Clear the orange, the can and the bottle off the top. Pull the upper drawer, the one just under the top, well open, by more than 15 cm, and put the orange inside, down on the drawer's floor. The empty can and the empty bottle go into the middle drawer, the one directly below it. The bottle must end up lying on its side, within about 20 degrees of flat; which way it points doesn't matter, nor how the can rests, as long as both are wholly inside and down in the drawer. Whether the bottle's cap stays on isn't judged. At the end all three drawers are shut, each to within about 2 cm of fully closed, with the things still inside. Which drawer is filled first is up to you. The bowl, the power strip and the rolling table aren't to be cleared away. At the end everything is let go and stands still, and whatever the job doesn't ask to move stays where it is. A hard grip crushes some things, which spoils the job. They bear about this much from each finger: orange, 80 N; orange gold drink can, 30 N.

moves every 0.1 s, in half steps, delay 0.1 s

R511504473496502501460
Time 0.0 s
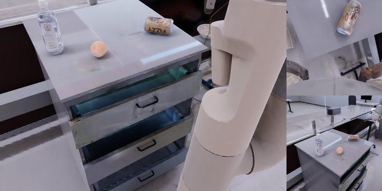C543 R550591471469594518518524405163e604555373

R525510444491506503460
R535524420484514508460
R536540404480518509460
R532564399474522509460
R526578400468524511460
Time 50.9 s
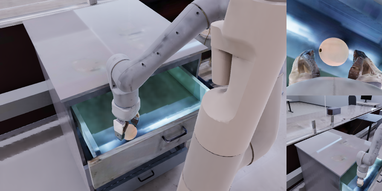C543 R487678390499600501557500582075e569565410

R503504501
R503502501
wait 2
R503470501
R501440502
R501410502497504503500
R506400500496506506500
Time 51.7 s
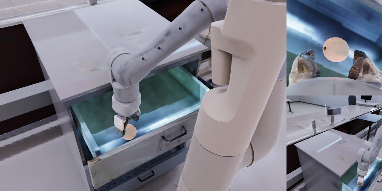C543 R488671390500600500557500582076e574563404

R540410505488518508500
R570422507480526509500
R590442515478534510500
R595456511478534510500
R604470506477536512500
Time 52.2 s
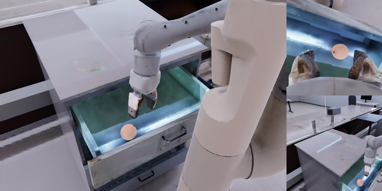C543 R503652390492598483569518570076e593556373

R607476502478540514500
R608484500481544517500
R605490492484544521500
R602502487490546525492
R600512482496546529492
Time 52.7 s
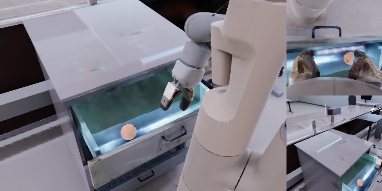C543 R528648387467590470581543540074e591553330

R591526480501546532484
R584536479506546534484
R574548480510544535484
R567556485512542534484
R549562493512536534484
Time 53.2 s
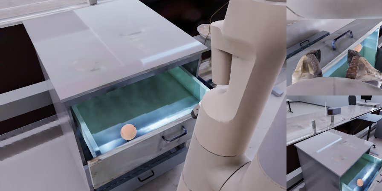C543 R548656382433574493573567515048e580552310

R537564502511532532484
R514554516508522523484
R496546529503512514484
R481524536501504508484
R477506536499500504487
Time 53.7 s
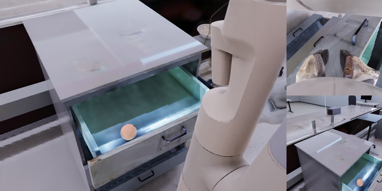C543 R552670387421560513561579507015e596556317

R475498538501498502490
R474498541500498500493
R468498554
R462494571
R458494579
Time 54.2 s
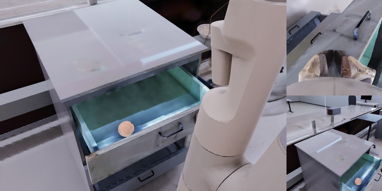C543 R546670399421560513561579506000e605559327

R455494577
R452494581
R450494581
R453494578
R458496572
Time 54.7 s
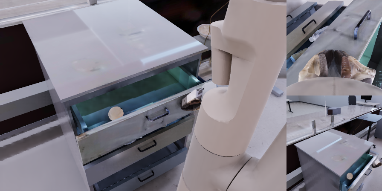C543 R535670418421560513561579507000e614562345

R466496559
R471496549
R479498535
R484498531
R490496519
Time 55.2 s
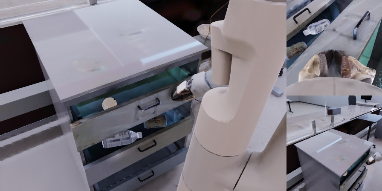C543 R529670427421560512561579507000e617564357

R495496510
R498498505
R498498505
R498498505
R499498504
R499498504
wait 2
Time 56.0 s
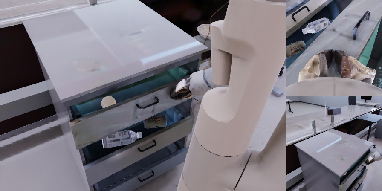C543 R528670429420559512560579508000e617564359

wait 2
R508494487501500502520
R514490474500500500520
R526486455500502500540
R532482440500500500540
R534482441499500498540
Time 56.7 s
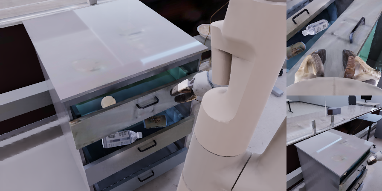C543 R532666422420558513559580508050e615562349

R532484446499502498540
R523488458501502497537
R518494468499500498521
R510498480500500500507
R505502490
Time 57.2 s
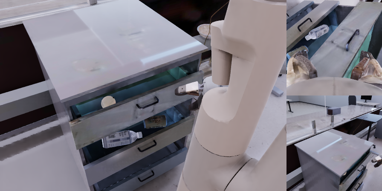C543 R537663414420559513560580508099e609559336

R502502493
R500502494
R500502494
R500502494
R500502494
R501502496
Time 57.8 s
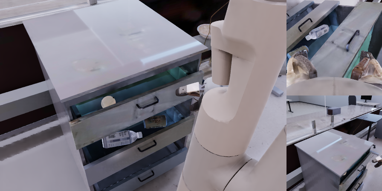C543 R538663413420559514560580508100e609559335

hold
hold
hold
hold
hold
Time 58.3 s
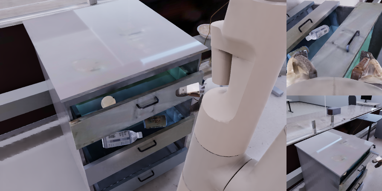C543 R538663413420559514560580508100e609559334

hold
hold
hold
hold
hold
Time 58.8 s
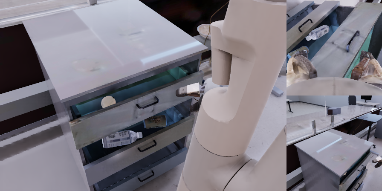C543 R538663413420559514560580508100e609559334

hold
hold
hold
hold
hold
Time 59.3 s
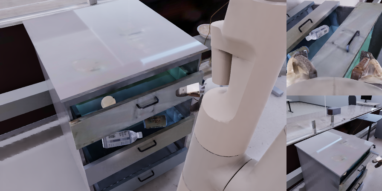C543 R538663413420559514560580508100e609559334

done
